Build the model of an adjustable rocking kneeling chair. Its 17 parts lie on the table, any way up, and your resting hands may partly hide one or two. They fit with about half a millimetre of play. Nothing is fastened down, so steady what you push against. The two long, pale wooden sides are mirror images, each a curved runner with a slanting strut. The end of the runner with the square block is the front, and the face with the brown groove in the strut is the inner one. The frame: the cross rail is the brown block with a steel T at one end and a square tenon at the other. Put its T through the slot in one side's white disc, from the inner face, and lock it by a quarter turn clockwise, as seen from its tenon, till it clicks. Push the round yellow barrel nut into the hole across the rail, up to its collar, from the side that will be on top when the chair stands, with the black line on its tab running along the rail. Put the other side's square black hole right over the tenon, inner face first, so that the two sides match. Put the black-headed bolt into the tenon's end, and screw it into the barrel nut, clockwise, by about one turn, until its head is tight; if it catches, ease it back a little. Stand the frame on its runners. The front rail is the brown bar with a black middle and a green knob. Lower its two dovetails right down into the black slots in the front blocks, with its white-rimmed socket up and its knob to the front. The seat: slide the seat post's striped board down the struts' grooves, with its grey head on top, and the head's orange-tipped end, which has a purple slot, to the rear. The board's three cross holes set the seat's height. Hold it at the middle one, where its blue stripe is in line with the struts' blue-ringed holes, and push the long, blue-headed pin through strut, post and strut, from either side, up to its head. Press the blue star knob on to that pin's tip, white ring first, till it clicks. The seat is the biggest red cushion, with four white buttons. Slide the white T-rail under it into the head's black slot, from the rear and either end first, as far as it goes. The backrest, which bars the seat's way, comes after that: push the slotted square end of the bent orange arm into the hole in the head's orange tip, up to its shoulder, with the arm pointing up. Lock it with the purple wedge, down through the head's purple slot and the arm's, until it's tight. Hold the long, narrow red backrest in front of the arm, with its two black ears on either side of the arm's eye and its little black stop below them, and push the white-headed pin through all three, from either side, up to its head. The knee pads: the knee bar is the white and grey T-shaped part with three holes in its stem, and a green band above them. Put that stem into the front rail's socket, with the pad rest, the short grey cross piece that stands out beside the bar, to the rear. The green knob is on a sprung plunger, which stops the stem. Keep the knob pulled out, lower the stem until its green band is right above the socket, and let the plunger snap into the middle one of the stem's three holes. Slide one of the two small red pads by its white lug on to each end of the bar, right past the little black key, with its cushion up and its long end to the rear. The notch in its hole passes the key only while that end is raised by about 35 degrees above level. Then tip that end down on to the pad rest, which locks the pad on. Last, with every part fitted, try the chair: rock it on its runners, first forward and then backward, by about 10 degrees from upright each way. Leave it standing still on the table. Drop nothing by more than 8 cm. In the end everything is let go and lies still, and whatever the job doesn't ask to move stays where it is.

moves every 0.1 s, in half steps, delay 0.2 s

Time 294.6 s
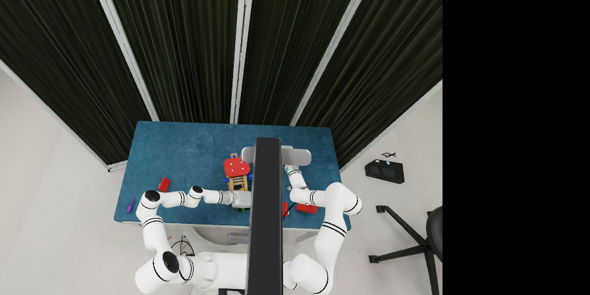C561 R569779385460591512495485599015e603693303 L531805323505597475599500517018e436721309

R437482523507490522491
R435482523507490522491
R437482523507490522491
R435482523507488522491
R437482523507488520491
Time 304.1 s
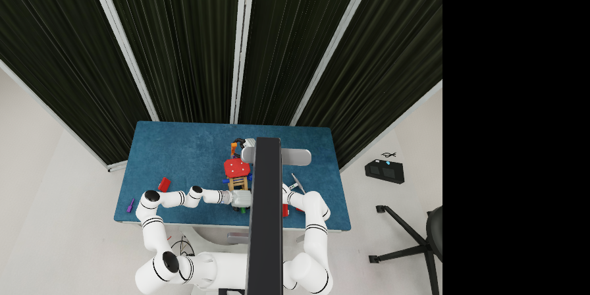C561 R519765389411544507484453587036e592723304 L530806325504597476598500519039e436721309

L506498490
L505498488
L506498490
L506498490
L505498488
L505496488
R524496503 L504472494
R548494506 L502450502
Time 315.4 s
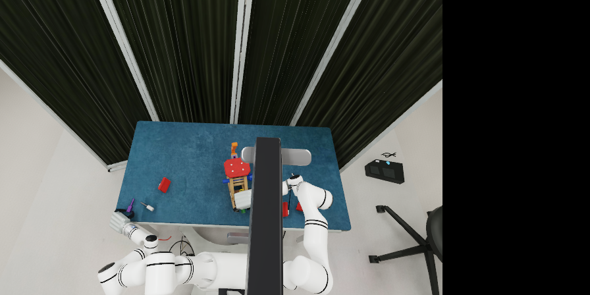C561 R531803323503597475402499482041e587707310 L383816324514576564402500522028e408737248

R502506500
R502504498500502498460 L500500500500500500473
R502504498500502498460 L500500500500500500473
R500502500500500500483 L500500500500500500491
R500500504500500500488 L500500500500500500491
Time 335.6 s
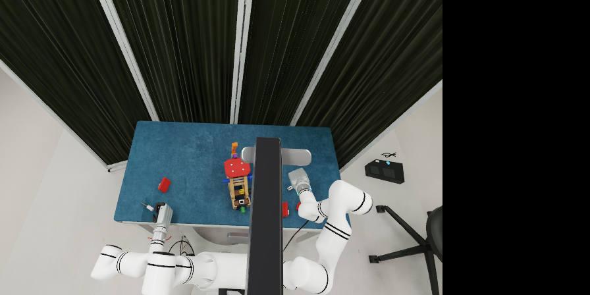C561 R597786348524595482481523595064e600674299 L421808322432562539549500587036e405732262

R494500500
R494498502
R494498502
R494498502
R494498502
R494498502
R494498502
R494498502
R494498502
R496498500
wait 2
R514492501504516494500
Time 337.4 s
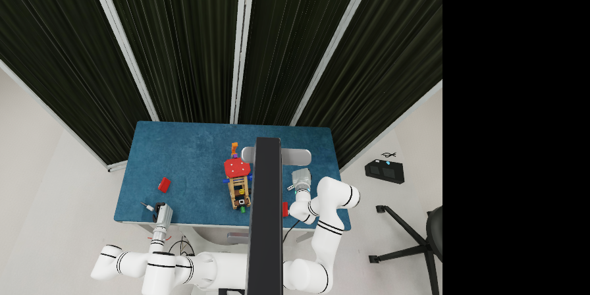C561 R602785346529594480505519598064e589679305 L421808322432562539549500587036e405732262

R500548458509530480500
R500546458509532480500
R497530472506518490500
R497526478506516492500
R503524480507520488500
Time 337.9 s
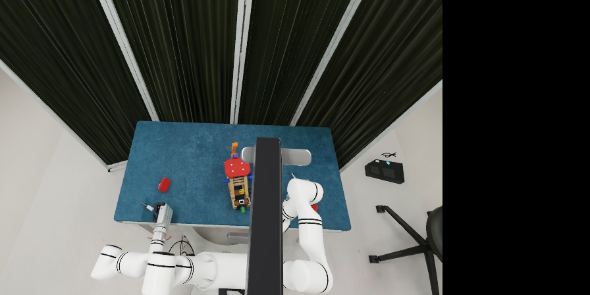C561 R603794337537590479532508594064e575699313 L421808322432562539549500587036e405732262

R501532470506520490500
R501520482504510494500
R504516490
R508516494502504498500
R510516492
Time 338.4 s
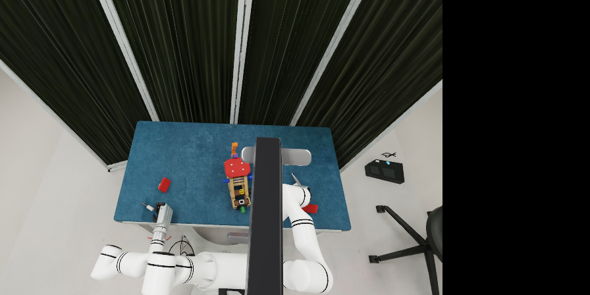C561 R603799333541589479543501590064e570710312 L421808322432562539549500587036e405732262

R508516492
R508514494500502498500
R506514496
R506514494500504498500
R506510496
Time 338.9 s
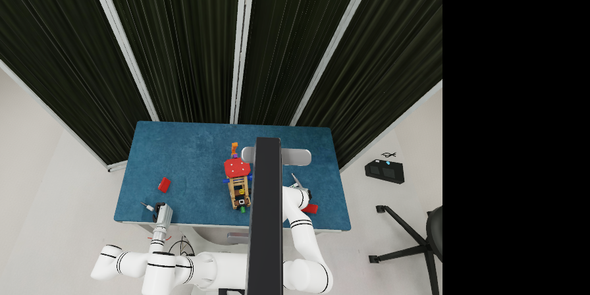C561 R605803332542588479544500590064e570714312 L421808322432562539549500587036e405732262

R504506496
hold
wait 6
R506514498 L484514507
R510526496502500502500 L473526513498500502500
R510526494 L475524513
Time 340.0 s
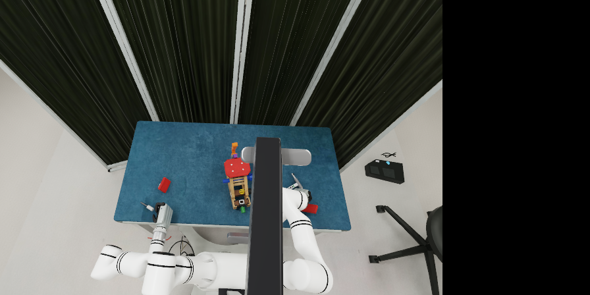C561 R606805331543588479546500589065e570717311 L420809322432562539549499587036e405732263

R510524494 L485518513
R510524496 L486516511
R510522494 L486514509
R506514496 L492510504
R502506498 L492508504
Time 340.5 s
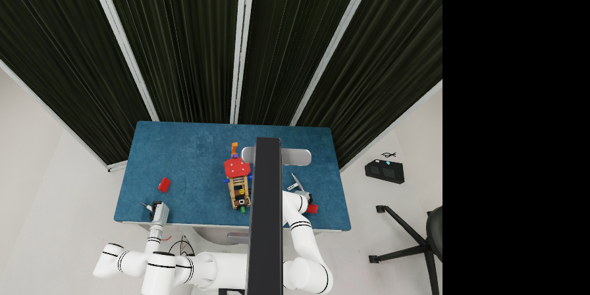C561 R609811330542588479546499589065e571721309 L415813325431561538549501587036e406733264

R500502498 L492510506
L492510506
L492510506
L492510504
L496506502
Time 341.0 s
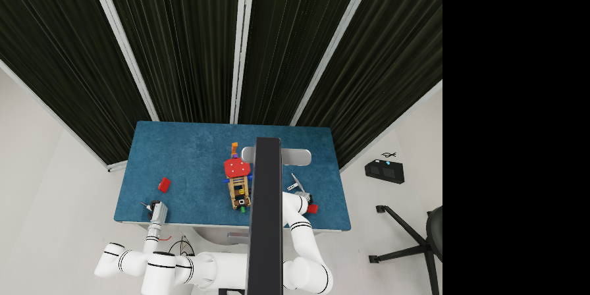C561 R609812330542588479546500589065e571722309 L413815327431561538549500587036e407734264

hold
R500500500500500500460 L502502500500500500460
R500500500500500500460 L500500500500500500460
R500500500500500500460 L500500500500500500487
R500500500500500500464 L500500500500500500488
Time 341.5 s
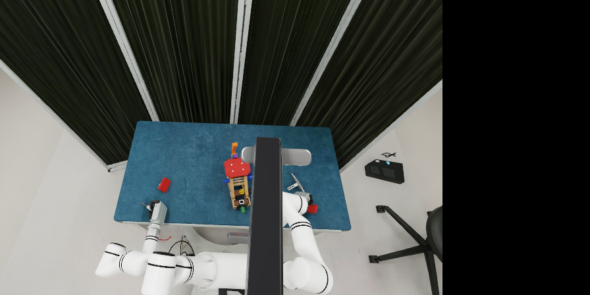C561 R609812330542588479546500589043e571722309 L412816327431561539549500587016e407734264

R500500500500500500464 L500500500500500500488
R500500500500500500464 L500500500500500500488
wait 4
R500470500 L500470500
R500438500 L500438500
R491424514506506504490 L503430514500504510490
R479432521508512510490 L507438524499508518490
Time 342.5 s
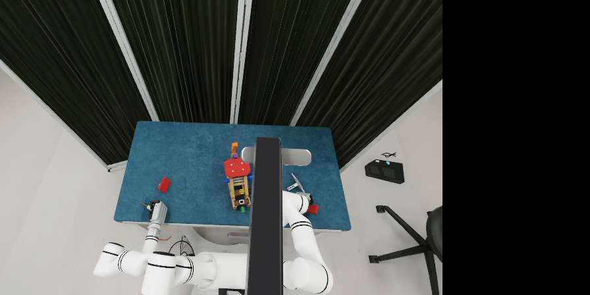C561 R609807328541588478546501589043e572718310 L413811327431562538549501587017e405730266

R463444528513518519490 L520452535495514524490
R455448532517524523490 L524462541493516530490
R452450534517526525490 L528466545493518530490
R452452534517526525490 L530466545493518530490
R452452534517526525490 L528466547494516532490
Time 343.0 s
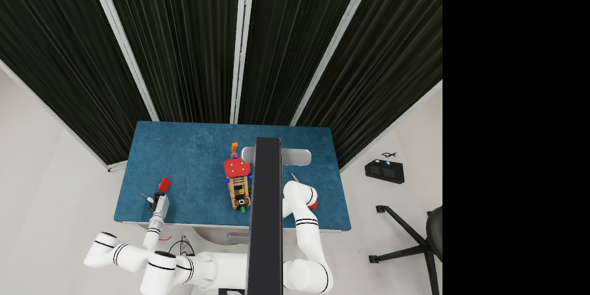C561 R600793334524596482560500580043e575703313 L418798335423546545557517580017e403720274

R452452534517526527490 L530468545494516532490
R452452534517526527490 L528466545494516532490
R452452534517526525490 L528466545494518532490
R450452532517526525490 L530466547494518532490
R452450532517526525490 L530466545494516534490
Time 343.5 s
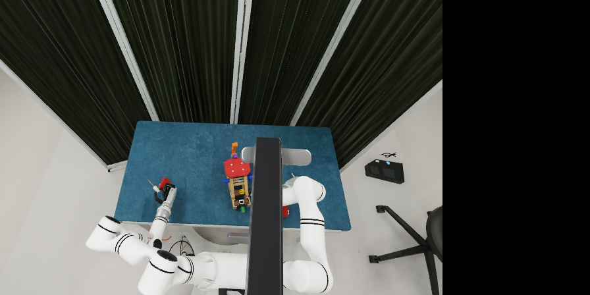C561 R587781342496600495578506563043e578690312 L425789347421522557560542568017e406712287

R455454530517524523490 L528468541493514530490
R461460526515520521490 L524474535495512524490
R469470520511514517490 L517478529497512520490
R483480515506508510490 L511488516496506510490
R485484513504508508490 L507488512496504510490
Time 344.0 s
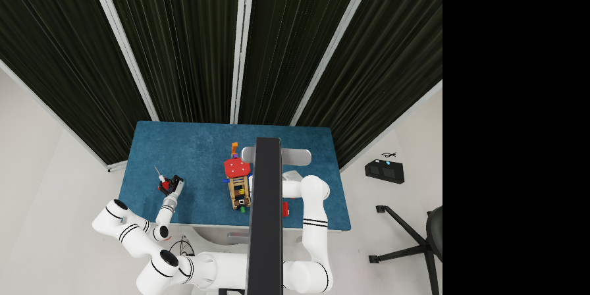C561 R578773348479598508585514550043e579685311 L431783356424507565556558559017e412706297

R484482511504508508490 L509488514499506512490
R483482511506508508490 L509488516498506510490
R486484511506506506490 L507492512498504508490
R486486511504506506490 L504492510498504508490
R488486511504506506490 L506492510498504508490
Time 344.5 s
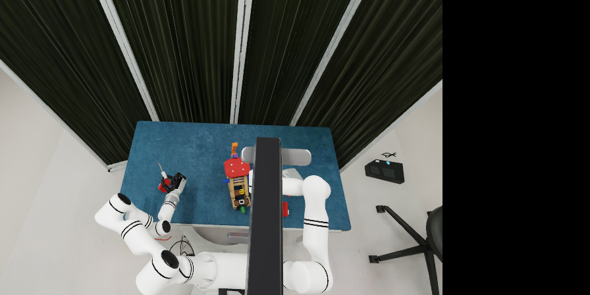C561 R575770350474596513587517546043e579683310 L433780359427502568553563556017e415702300

R488486509504506506490 L506490510498504508490
R488486509504506506490 L506492508498504506490
R492490506 L504496504
R496494504 L500498502
R498496502
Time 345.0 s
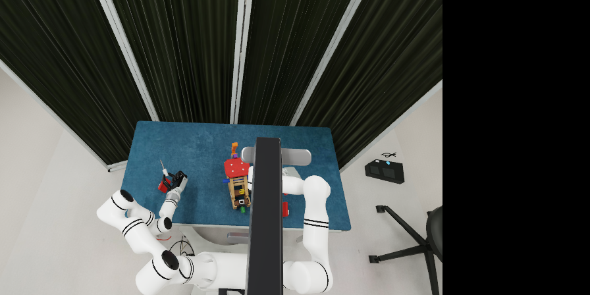C561 R573767351471594516589520542043e579682310 L435778361429499570552567554017e417700302

R498496502
R498496502
R498498502
hold
hold
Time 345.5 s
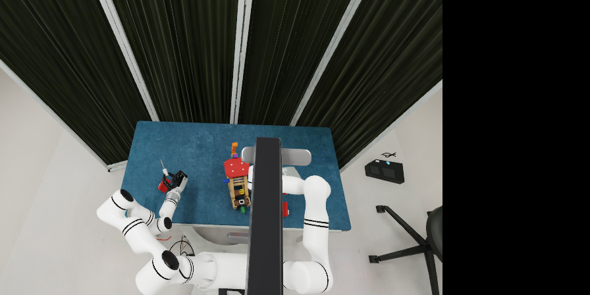C561 R572767352470594518589521541043e579681310 L435778361430498571551568552017e418697303

R488492507504510510490 L515478511499512512490
R477484511511522519490 L529454523499524522490
R482486509507516514490 L523462521501516514490
R484488507507516514490 L521462519499516516490
R479486511511524519490 L529454523497524522490
R484490509507516516490 L521462521501518514490
R484490509505516516490 L521462519499518516490
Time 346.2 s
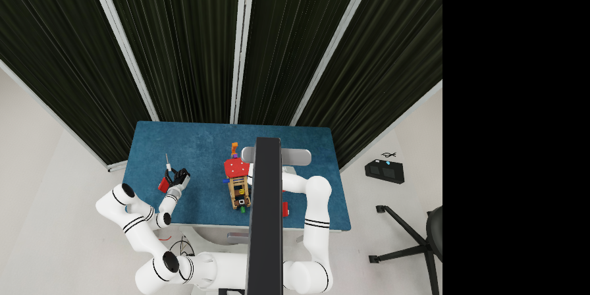C561 R567763354461586531591531528043e579681309 L442767367445488583548577543017e422686305

R479486511509524520490 L529454523497524522490
R482488509507516514490 L523460521501516516490
R484490507507516514490 L521462519501516516490
R479484511509524520490 L529456523497524522490
R484490507505516516490 L521460521499518516490
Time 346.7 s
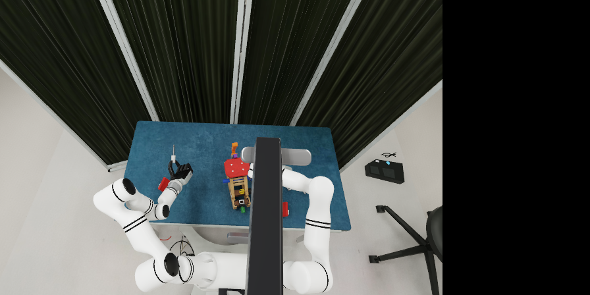C561 R562760357456578544589543515043e580680309 L447758371462482591542585534017e427672303

R484490509507516516490 L523460521499518516490
R479486511511524519490 L529454523497524522490
R482490509507516514490 L523460521501518516490
R482490509507516516490 L523464519501518516490
R477486511509524522490 L531462521499526522490
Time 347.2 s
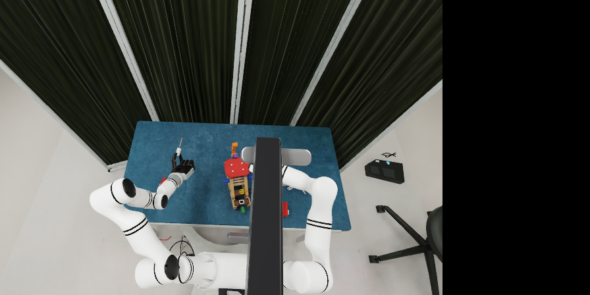C561 R558757359454569556585553505043e581679309 L453748376479479596534590527017e431661299

R471482513511526525490 L537458526501532524490
R473482513511526523490 L539472520501532524490
R473486513511526523490 L543492514501534522490
R471490513511526525490 L545504510503536520490
R471496513511526525490 L540518506503536520490
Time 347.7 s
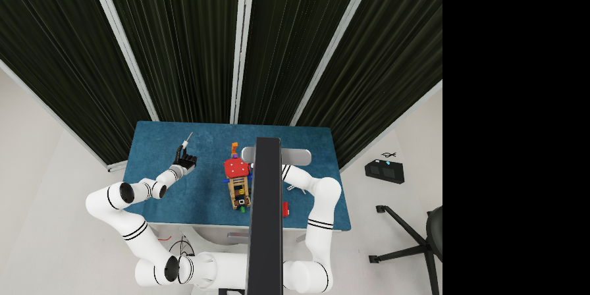C561 R551753362457553573572569493043e583679308 L462741381509478597522596520017e431657295

R471498513511526523490 L540526504501534520490
R471502511511526523490 L540524504503534518490
R469504512511526525490 L542524504503536518490
R469504512511524525490 L538526504503534520490
R467504514511524523490 L536526504503532518490
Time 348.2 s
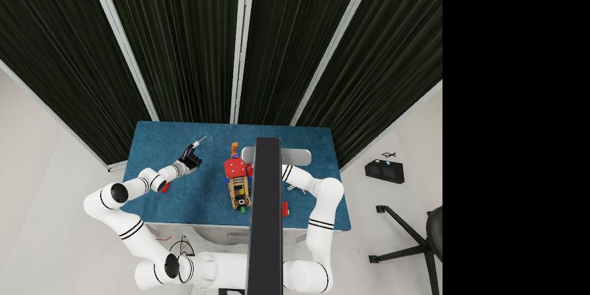C561 R545752366468535588552584485043e584681309 L473746383543479588511598518017e424665297

R467504512511524523490 L538524504501534518490e462572508
R467504512511524523490 L536524504501532516490e477566513
R469504512511524523490 L538526504501532516490
R469504514511524523490 L540526504499532516490
R467504514511524523490 L524514503498516508490
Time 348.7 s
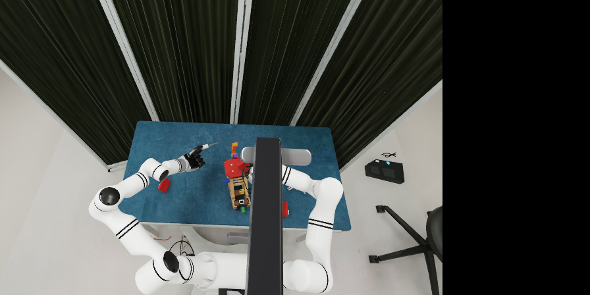C561 R537752369486520597529595484043e584684310 L483752384572487569498598520017e417678299

R467504512513526525490 L510504500
R468504510511522523490 L504500498
R470504509509516518490
R478504509507514514490
R482504509504508508490
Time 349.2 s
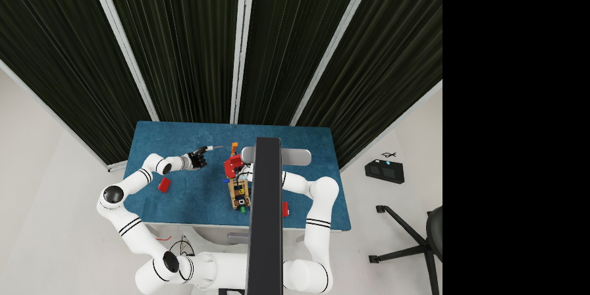C561 R531752373506509599506599490043e583688311 L486754384577491564496598519017e418683301

R488502511
R493502514502502502490
R493502514502502504490
R493504512
R496502506
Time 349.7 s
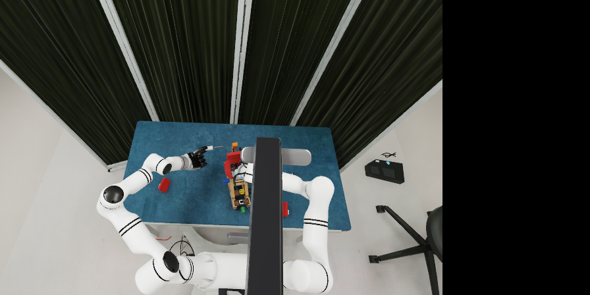C561 R528752376510507599501600493043e581689311 L486753384577490564496598519017e418682301

hold
hold
hold
R494502502500502500490
R490502504502504498490
R492502506
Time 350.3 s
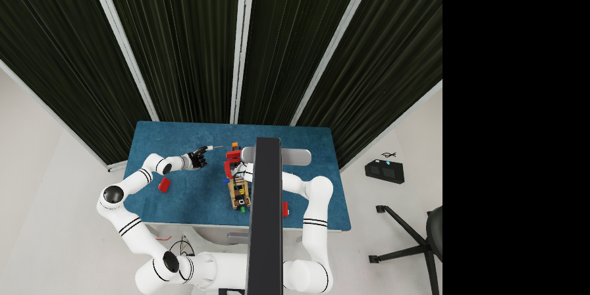C561 R528753377511507599500600493043e580690312 L486753384577490564496598519017e418682301

R496504508
R501502512
R499502514
R497502514
R497502514
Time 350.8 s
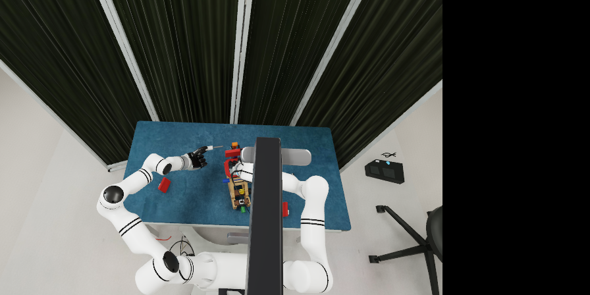C561 R527753379512506599501600494043e577691312 L486753384577490564496598519017e418682301

R497502512
R496502510
R496502510
R496502506
hold
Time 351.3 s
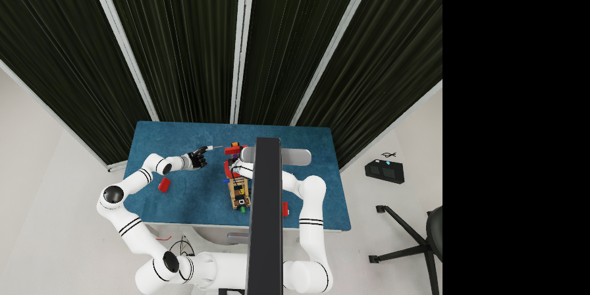C561 R526753382512506599501600494043e575691312 L486753384577490564496598519017e418682301

hold
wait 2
L510502502
L520502503
L524502503
L520502503
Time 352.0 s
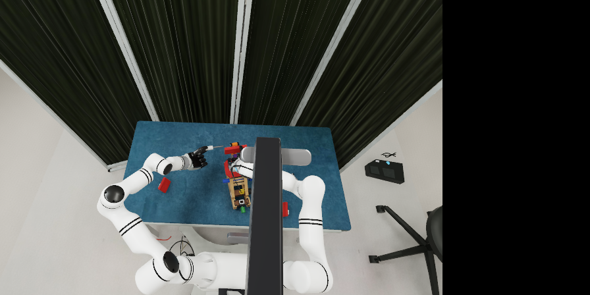C561 R526753382512506599501600494043e575692312 L488754384576490564496598519017e419682302

L516502503
L516502503502500498490
L516502501
L514502499
L510502500
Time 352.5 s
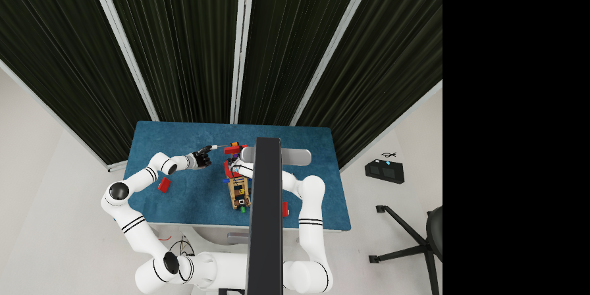C561 R526753382512506599501600494043e575692312 L492754385576489564497598520017e422682304

L504502500
hold
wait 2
L504500502500500502490
L508500504500502506490
L510498502
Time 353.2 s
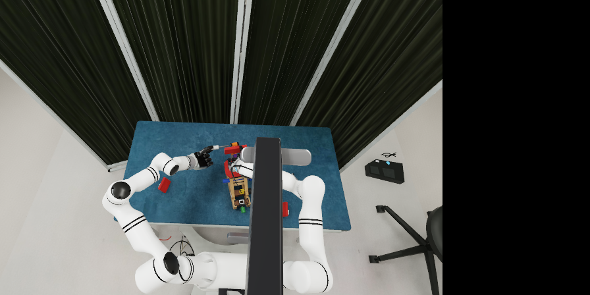C561 R526753382512506599501600494043e575692312 L493754385576489564497598520017e423682305

L510500502
L510502500
L510502500
L510500502
L512500501
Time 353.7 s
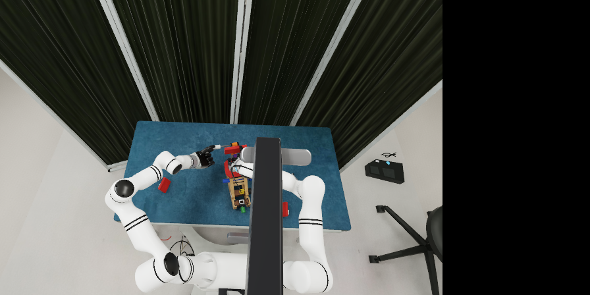C561 R526753382512506599501600494043e575692312 L495754386577491563495598520017e425681306

L514500501
L518498501
L516498499
L514498501
L516498501
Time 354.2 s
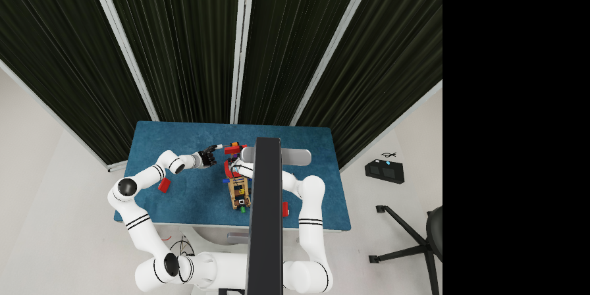C561 R526753382512506599501600494043e575692312 L498754386577491563495598520017e427681307

L516500501
L518500501
L518498501
L514498499
L516500499
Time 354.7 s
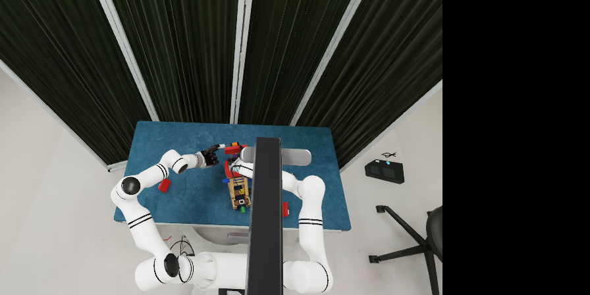C561 R526753382512506599501600494043e575692312 L501754387577491563495598520017e430681309

L518500501
L516500501
L516500501
L516500501
L514500499
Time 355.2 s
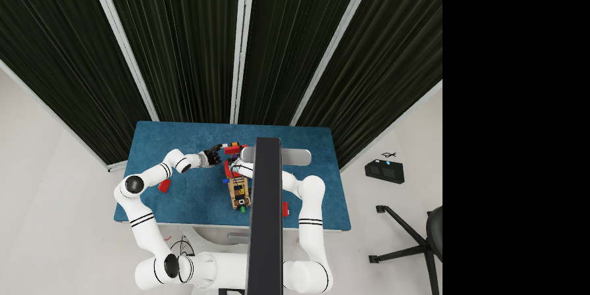C561 R526753382512506599501600494043e575692312 L504754388577491563495598520017e432681310

L514500499
L514500501
L514500501
L512500499
L510500500
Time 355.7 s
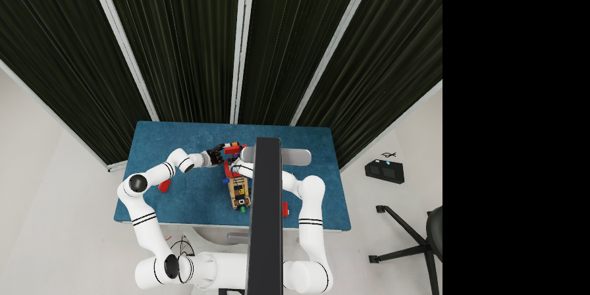C561 R526753382512506599501600494043e575692312 L507754388577491563495598520017e434681311

L510498500
L508498500
L506498498
L506498498
L506498498
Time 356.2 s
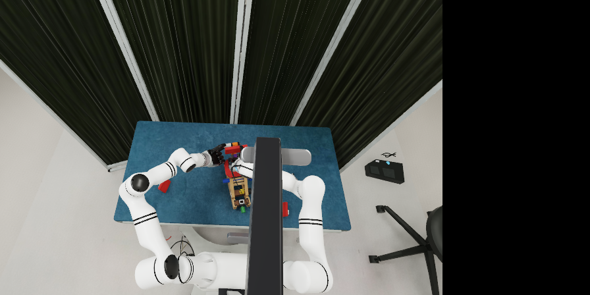C561 R527753383512506599502600494043e575692312 L508754388577491564494598520017e436680311

L506498498
L506498498
L506498498
L506498498
L506498498
L506498498
L506498498
L506498498
L506498498
L506498498
L506498498
L506498498
L506498498
L506498498
L506498498
R498500500498500500535 L506498498
R498500500498500500535 L506498498
R498500498500500500526 L506498498
R508500502500502498507
R510500502
R510500504
